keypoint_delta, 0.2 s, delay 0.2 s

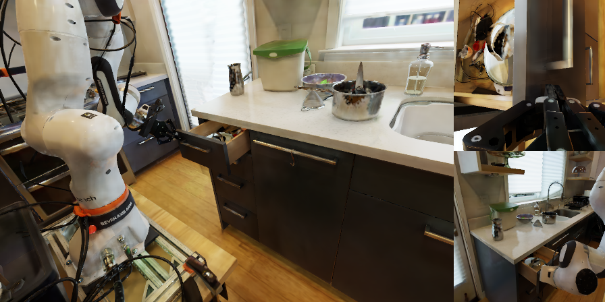R -286 442 920, 72 66 20, -47 69 -55, 0. Camera 377, -7 51 86, 99 14 0

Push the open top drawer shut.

R558523576523448522525462525
